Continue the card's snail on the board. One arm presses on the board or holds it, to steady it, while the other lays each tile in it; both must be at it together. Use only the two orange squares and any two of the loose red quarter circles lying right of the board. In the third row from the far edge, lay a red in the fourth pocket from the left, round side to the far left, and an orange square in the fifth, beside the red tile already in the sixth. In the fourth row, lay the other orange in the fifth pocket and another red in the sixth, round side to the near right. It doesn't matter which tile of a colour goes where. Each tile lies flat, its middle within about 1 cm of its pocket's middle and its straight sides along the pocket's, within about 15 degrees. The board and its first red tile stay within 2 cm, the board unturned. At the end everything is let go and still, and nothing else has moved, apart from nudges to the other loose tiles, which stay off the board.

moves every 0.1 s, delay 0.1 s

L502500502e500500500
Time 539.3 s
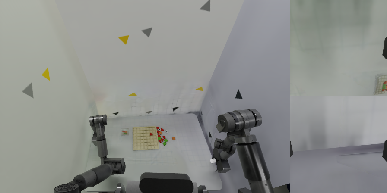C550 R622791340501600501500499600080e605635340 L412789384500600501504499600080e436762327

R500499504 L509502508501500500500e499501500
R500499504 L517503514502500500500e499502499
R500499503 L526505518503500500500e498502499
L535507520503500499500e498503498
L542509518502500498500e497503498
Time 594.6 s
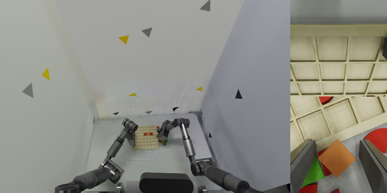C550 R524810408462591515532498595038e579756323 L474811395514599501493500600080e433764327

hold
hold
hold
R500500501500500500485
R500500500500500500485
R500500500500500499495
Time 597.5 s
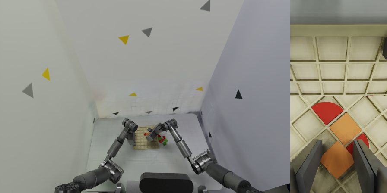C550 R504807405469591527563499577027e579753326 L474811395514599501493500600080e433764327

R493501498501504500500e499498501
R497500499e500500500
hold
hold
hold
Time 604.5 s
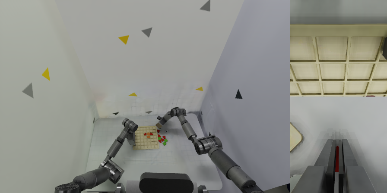C550 R528811436473593524565500576002e582727346 L474811395514599501493500600080e433764327

R501491500
R500491501500500500536e506499502
R501491501500500500536e507498502
R503494501501500499517
hold
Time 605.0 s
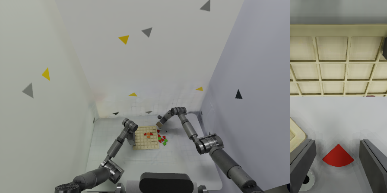C550 R529806436473593524565499576038e584726346 L474811395514599501493500600080e433764327

hold
hold
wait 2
R500505499499500501500e501497501
R501514497e503497502
R503516496499500501500e504500501
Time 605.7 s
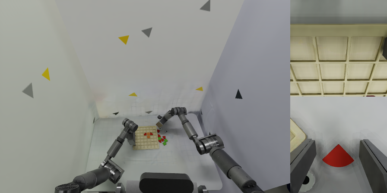C550 R528808435472593523565501576038e584727346 L474811395514599501493500600080e433764327

R504508498e502500501
R502502500
hold
hold
hold
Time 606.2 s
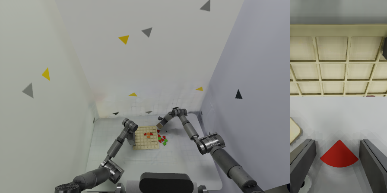C550 R529811434471593522565502576038e586727346 L474811395514599501493500600080e433764327

hold
R500499500500500500490
R500499500500500500490
hold
hold
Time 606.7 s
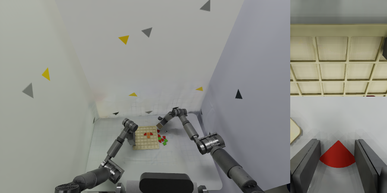C550 R529811435471593523565502576029e586727346 L474811395514599501493500600080e433764327

hold
hold
R500500500500500500494
R500500500500500500494
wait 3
R500497500500500500506
R500493500
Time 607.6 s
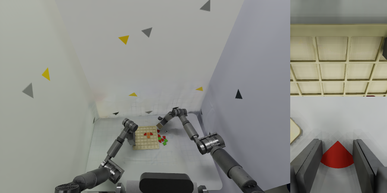C550 R529811435471593523565502576026e586727346 L474811395514599501493500600080e433764327

R500482500
R500472500
R500483501
R501496502
hold
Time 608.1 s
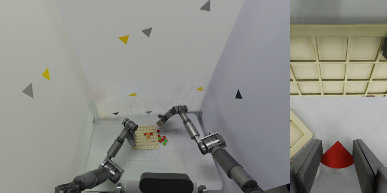C550 R529803435471593523565501576026e588729346 L474811395514599501493500600080e433764327

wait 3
R496502496e498502499
R488506486499499499500e495512493
R479510473e491524485
R469512461500498500500e490536476
R466512453e488539471
